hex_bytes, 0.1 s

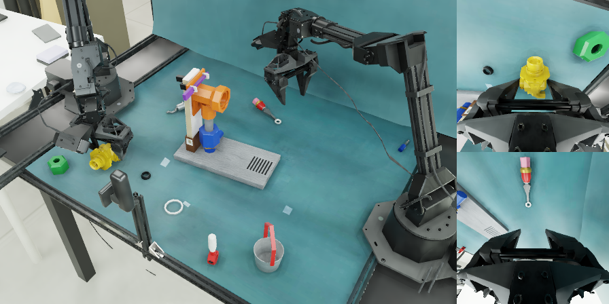R 168 687 958, 8 99 -12, 81 1 59, 63. L -310 767 816, 3 100 7, -93 0 37, 68. Camera 796, 0 69 73, 100 0 0

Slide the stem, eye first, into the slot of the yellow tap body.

8008008008008008000F88008047FF8008008000FE
